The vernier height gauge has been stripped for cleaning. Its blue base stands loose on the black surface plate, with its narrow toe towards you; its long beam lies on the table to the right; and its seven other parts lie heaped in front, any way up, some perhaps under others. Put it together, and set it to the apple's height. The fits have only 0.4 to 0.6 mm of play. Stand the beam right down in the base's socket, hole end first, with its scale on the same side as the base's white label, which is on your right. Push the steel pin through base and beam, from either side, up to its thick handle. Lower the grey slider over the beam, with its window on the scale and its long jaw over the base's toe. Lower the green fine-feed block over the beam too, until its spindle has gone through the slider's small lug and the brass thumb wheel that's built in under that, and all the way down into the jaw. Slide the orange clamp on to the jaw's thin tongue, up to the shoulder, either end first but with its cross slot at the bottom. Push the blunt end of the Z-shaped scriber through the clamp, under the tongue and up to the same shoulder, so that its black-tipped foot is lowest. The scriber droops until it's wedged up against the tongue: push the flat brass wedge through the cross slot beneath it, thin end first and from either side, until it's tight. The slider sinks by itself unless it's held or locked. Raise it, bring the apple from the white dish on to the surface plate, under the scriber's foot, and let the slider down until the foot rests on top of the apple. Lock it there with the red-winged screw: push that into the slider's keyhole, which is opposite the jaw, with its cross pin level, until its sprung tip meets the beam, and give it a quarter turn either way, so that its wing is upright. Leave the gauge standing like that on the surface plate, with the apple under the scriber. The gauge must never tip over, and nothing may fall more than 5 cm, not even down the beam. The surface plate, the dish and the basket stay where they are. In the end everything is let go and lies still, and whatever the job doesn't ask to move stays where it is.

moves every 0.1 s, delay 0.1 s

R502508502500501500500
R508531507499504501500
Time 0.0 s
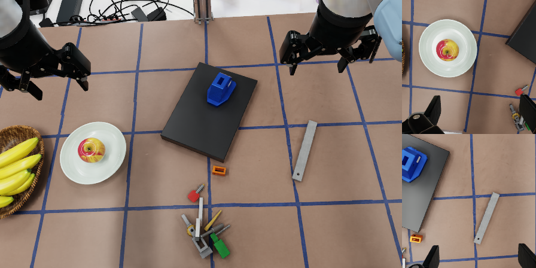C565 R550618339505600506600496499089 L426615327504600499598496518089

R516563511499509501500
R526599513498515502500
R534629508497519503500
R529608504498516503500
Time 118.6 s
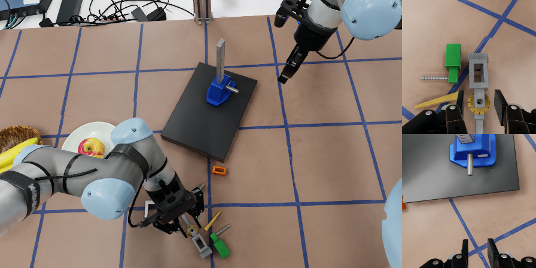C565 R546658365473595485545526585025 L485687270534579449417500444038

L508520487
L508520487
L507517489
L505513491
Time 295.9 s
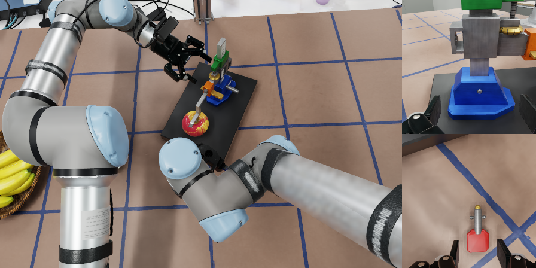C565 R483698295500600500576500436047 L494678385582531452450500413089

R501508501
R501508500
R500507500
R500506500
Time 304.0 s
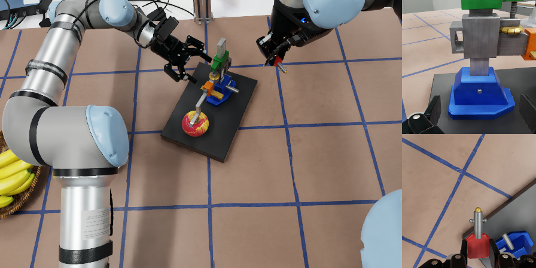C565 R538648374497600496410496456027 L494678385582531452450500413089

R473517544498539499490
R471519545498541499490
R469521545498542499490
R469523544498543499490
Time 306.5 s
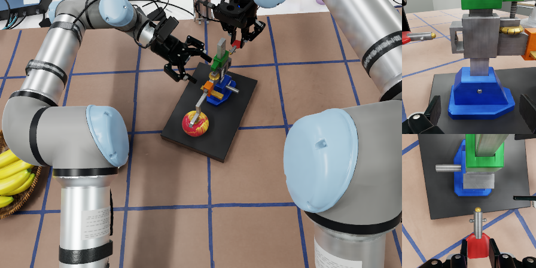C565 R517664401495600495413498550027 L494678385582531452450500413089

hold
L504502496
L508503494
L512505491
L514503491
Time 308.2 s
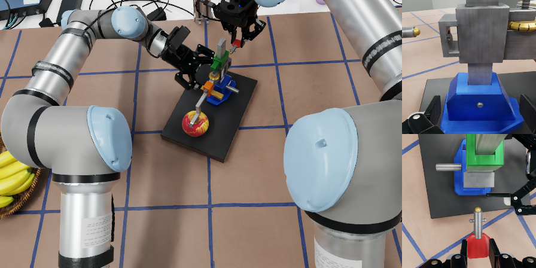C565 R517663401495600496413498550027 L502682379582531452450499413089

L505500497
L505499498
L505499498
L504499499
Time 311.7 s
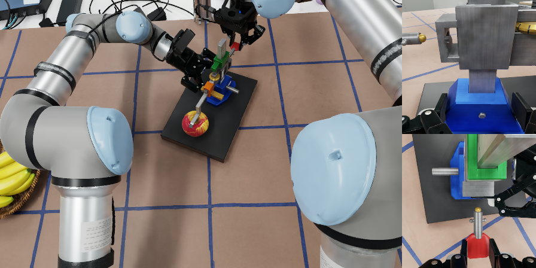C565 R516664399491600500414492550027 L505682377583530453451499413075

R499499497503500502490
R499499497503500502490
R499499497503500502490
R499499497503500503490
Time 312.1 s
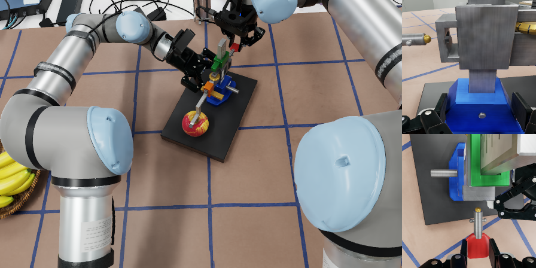C565 R516664398490599502414490549027 L505682377583531453451499413075

R499498497503500503490
R499498497503501503490
R500498497502501502490
R500499498
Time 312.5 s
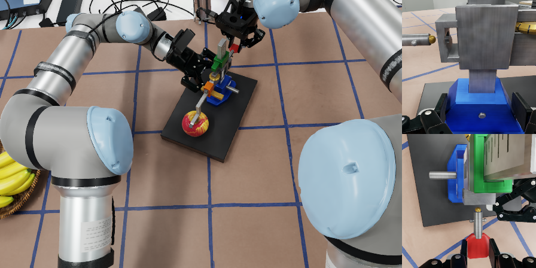C565 R515664397488599505414487549027 L505682377583531453451499413075

hold
hold
hold
hold
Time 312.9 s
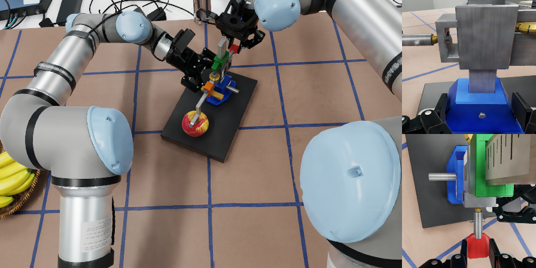C565 R515664397487599505414486550027 L505682377583531453451499413075

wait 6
R500500499
hold
R500499498
R499499498
R499499498
hold
hold
R499500498
R498500498
R498500497
R498500497
R498500497
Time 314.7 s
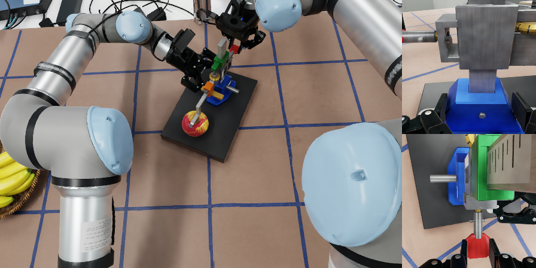C565 R515664396487599505414486550027 L505682377583531453451499413075

R498500498
R498500498
R498500498
R498500498
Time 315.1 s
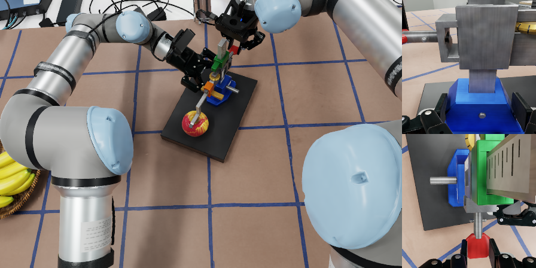C565 R515664395487599505414486550027 L505682377583531453451499413075

R499500497
R499500497
R499500497
R498500497
R498500498
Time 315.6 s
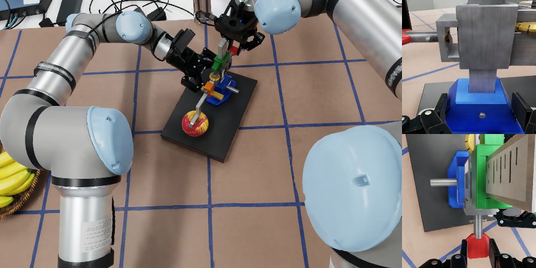C565 R514664395487599506415486550027 L505682377583531453451499413075

R498500498
R499500499
R499500499
hold
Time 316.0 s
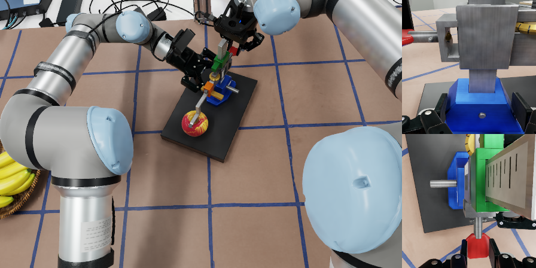C565 R514664394487599506414486550027 L505682377583531453451499413075

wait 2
R499500499
R499500498
R499500498
R498500497
R498500497
R498500497
R498500498
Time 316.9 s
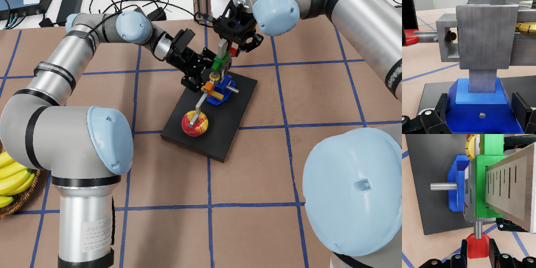C565 R514664393487599505414486550027 L505682377583531453451499413075

R499500498
R499500498
R499500498
R498500498
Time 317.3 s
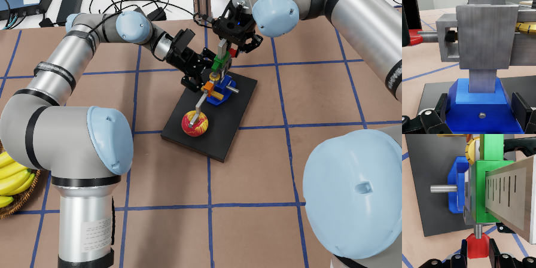C565 R513664393487599505414486550027 L505682377583531453451499413075

R499500498
hold
hold
hold
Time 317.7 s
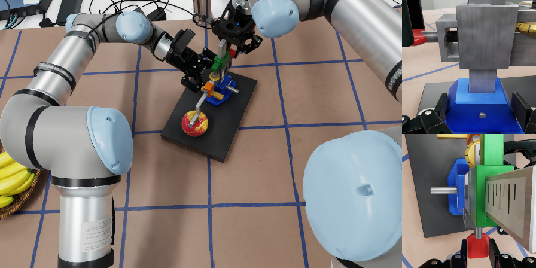C565 R513664392487599505414486550027 L505682377583531453451499413075

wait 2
R500500500
R499500499
R499500498
R498500497
R498500497
R498500497
R499500498
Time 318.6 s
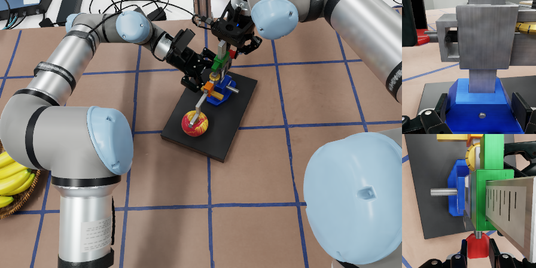C565 R512664391487599506414486550027 L505682377583531453451499413075

hold
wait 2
R499500499504500506490
R499500499507500512490
R499500499510500517490
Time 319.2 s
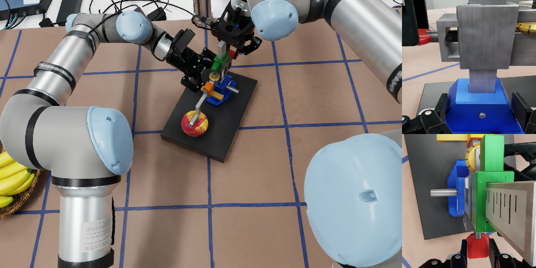C565 R512663391486599507415484550027 L505682377583531453451499413075

R500501500512500521490
R500501500514499523490
R500500500514499524490
R500500499515500524490
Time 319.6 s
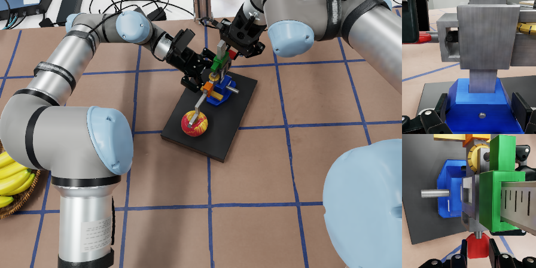C565 R512664391470594516419466547027 L505682377583531453451499413075

R500500499515500524490
R501500499515500524490
R501500499514500524490
R501500499514500524490
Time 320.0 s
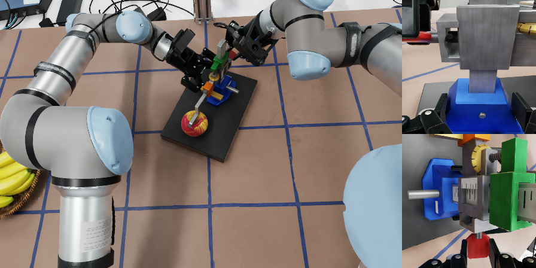C565 R512663391452583527428445542027 L505682377583531453451499413075

R501500499514500524490
R501500499514500524490
R501501500515500525490
R501501500511500519490
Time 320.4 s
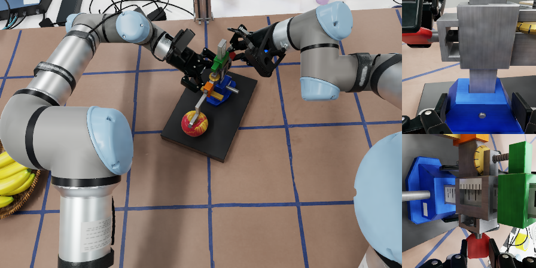C565 R512663391435566537443425533027 L505682377583531453451499413075

R502501500508500513490
R502501499504500507490
R501502500502500504490
R501502500
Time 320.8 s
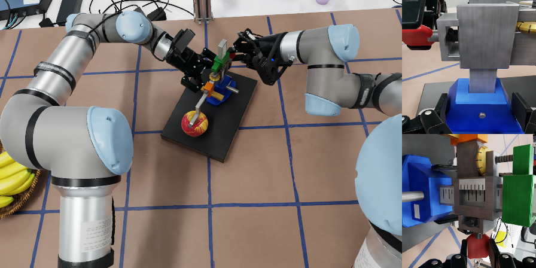C565 R512663391428557540451418528027 L505682377583531453451499413075

R501502501
R501502501
R501502501
R501502501
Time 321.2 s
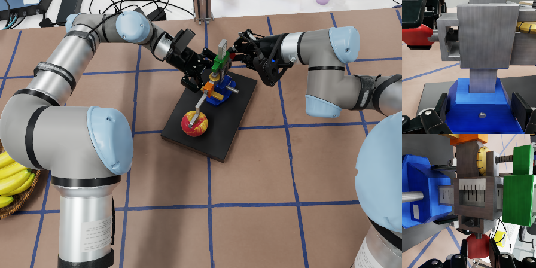C565 R512663391428556541452417528027 L505682377583531453451499413075

R501502500
hold
hold
hold
R501501500500500499514
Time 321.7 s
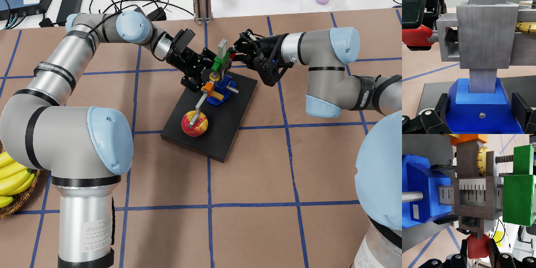C565 R512663391427555541452417528027 L505682377583531453451499413075

R501501500500500499513
R501501500500500499513
R501501500500500499513
R500500500500500500509
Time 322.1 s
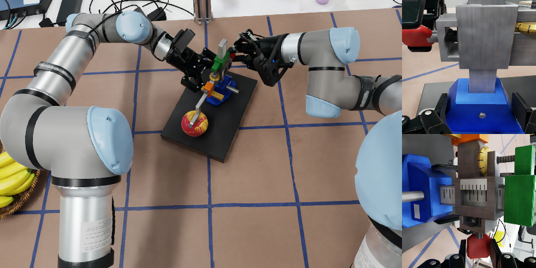C565 R512663391428556541452417528041 L505682377583531453451499413075

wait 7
R499500500497500495500
R499501500494500491500
R498501501493500487500
R497499501491500484500
